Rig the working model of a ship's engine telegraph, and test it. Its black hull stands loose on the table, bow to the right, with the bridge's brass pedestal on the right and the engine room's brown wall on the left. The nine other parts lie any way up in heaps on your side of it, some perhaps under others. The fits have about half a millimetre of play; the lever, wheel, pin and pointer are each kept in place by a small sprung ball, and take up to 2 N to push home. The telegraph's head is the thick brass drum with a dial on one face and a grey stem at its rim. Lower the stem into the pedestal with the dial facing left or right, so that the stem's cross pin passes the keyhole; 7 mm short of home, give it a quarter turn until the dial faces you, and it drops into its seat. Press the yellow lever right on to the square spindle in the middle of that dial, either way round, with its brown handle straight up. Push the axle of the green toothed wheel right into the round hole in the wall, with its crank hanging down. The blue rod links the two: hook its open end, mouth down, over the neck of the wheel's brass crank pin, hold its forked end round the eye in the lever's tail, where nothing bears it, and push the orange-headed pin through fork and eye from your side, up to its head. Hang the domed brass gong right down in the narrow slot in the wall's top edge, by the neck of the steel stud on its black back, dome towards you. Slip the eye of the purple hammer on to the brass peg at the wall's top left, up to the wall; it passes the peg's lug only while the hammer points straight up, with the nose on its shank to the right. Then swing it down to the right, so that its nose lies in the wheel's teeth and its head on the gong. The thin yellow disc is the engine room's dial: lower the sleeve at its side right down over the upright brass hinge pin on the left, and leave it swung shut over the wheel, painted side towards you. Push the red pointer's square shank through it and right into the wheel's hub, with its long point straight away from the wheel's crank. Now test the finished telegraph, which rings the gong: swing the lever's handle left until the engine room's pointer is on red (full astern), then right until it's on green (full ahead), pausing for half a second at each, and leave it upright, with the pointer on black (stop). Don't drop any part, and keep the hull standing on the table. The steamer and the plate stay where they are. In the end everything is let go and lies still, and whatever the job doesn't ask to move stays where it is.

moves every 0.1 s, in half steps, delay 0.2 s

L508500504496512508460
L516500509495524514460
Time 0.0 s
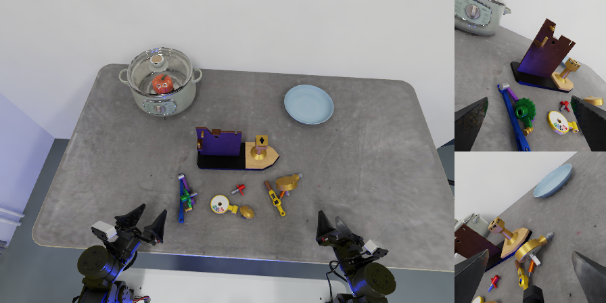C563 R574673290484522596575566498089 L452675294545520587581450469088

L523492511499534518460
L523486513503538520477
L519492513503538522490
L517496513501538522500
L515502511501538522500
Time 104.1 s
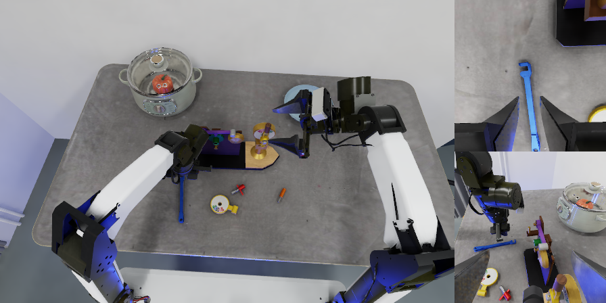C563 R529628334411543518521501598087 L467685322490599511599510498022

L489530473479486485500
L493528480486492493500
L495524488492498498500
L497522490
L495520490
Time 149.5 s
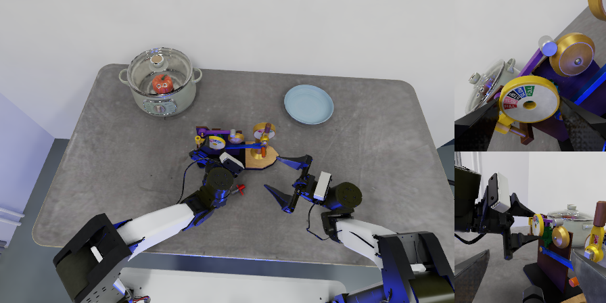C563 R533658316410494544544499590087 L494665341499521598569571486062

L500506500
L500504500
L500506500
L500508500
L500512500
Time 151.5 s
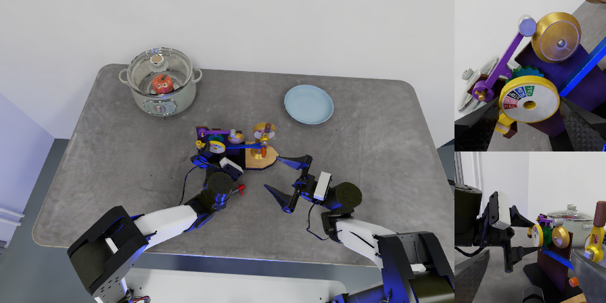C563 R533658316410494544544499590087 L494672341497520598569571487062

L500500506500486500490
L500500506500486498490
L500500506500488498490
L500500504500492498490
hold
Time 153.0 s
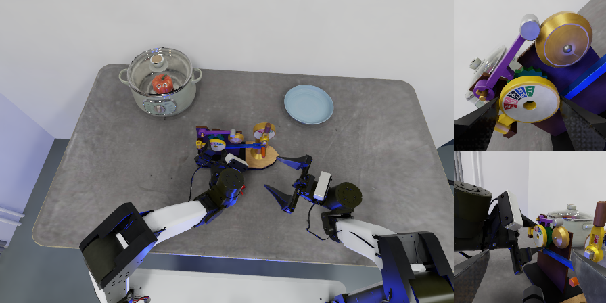C563 R533658316410494544544499590087 L494672343486521597570571495071

L501496478
L504492460
L511496449490508497500
L511506449478514493500
L512520461470520492500
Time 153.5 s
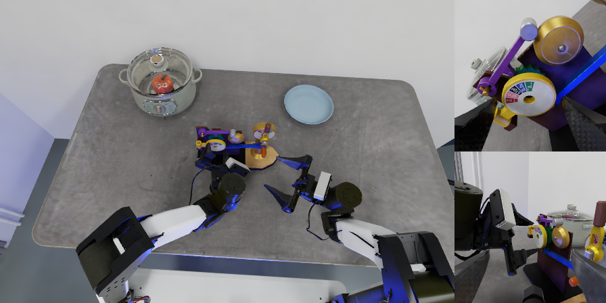C563 R533658316410494544544499590087 L496670336490524597571569491070

L513532471467522490500
L511536475465522490500
L511532475467522490500
L511532473467522488460
L511530471467524488460
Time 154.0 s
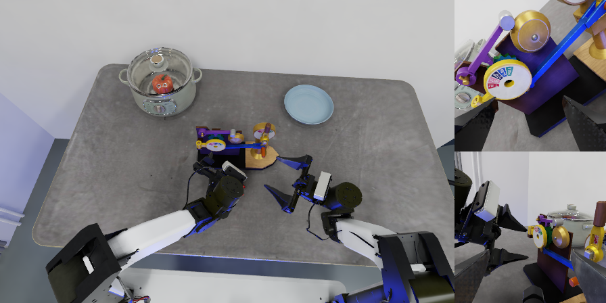C563 R533658316410494544544499590087 L498675330509547588573557463062

L510532467465524490465
L510532465465524490484
L508534464467524488494
L506532464467522488500
L506532462467524488500
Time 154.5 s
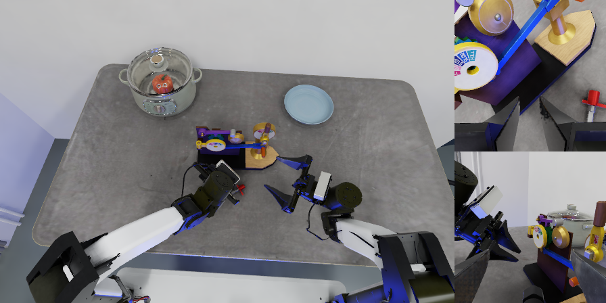C563 R533658316410494544544499590087 L500681324527564572570539440020

L506530460467524488500
L506532456467524488500
L506532454467526490500
L508536462472522491500
L510534469478518493500
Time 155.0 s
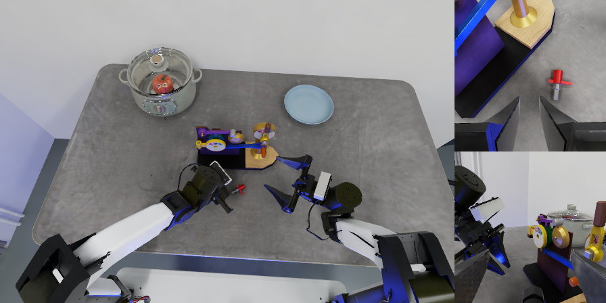C563 R533658316410494544544499590087 L501688315545576546561511421020

L509532476484516495500
L507522482488512495500
L510518492494508496500
L510514499
L510512501
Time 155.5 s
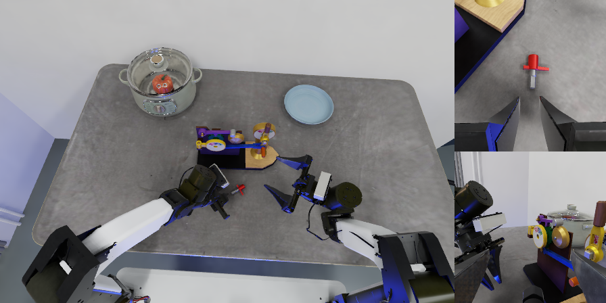C563 R533658316410494544544499590087 L502694311551579534555500416020

L510510501
L512510501
L512508503
L508502502
L506496502
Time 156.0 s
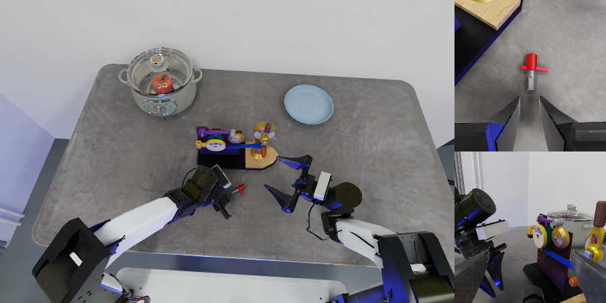C563 R533658316410494544544499590087 L504698312551579533554500416020

L506496502
L506496500
L504496500
L504496500
L504496500
L502496500
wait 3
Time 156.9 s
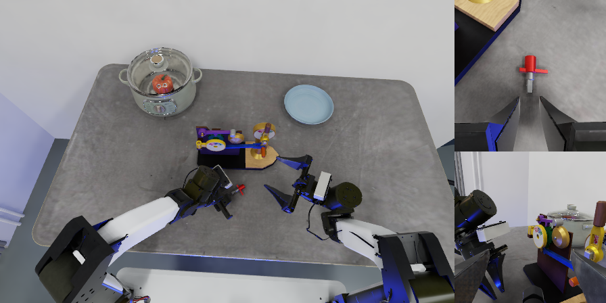C563 R533658316410494544544499590087 L505698312552579533554500416020

hold
L510512507502502500500
L521522513502504498500
L523528513
L521526511
L516520509
L514516507
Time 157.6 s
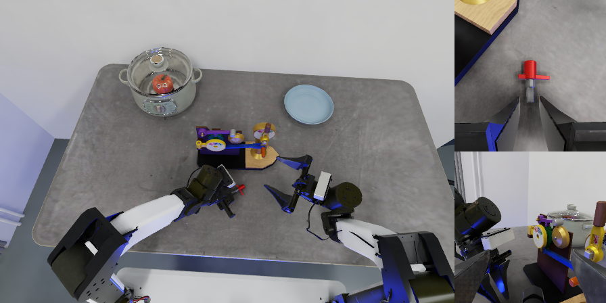C563 R533658316410494544544499590087 L508702314553578532552500415020

L510512505
L508512504
L504508502
L500504502
L498502500502500502481
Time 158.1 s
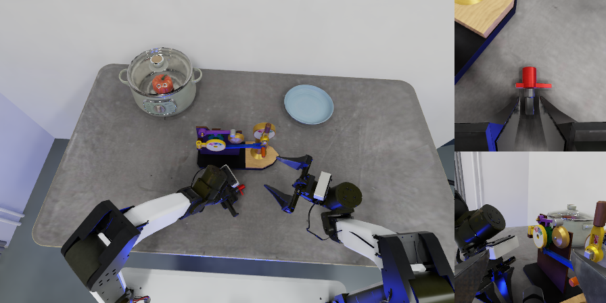C563 R533658316410494544544499590087 L510705315554578532551500414020

L498504500502500502481
L498504500500498500491
L498504500500498500491
L498504500500498502491
hold
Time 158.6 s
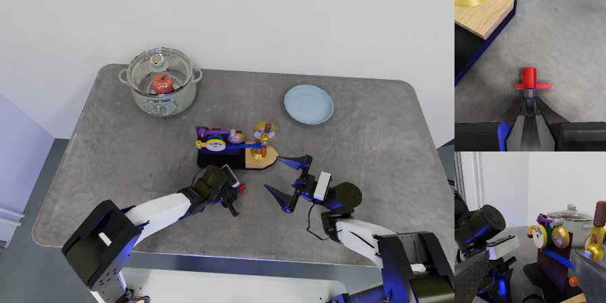C563 R533658316410494544544499590087 L511704316554577533551501414010

hold
L498498498
L498494498
L498486498
L500476500
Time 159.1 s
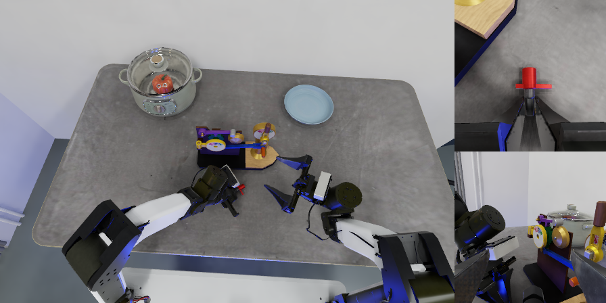C563 R533658316410494544544499590087 L510704315553578533552501414010

L502462502
L502454502
L500450500
L498448498
L498454498
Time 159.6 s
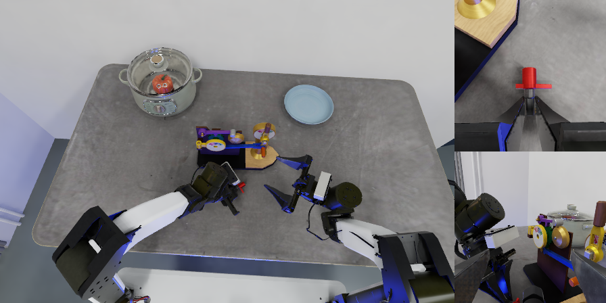C563 R533658316410494544544499590087 L510697316553578533552501414010

L500462500
L500478500
L500490500
L500494500
L500494500
